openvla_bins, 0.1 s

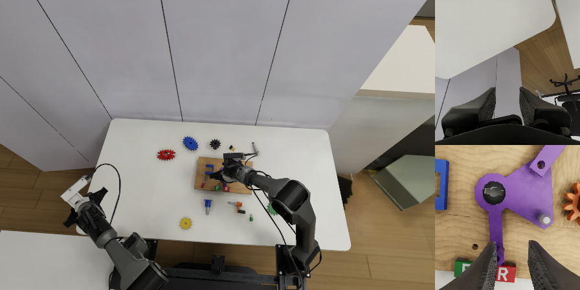R 48 145 1090, 0 26 97, 100 -4 1, 27. L -485 207 891, -54 -2 84, -64 66 -39, 32. Camera 1091, 1 -49 -87

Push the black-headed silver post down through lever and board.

134 121 132 126 129 126 69 128 128 128 128 128 128 82
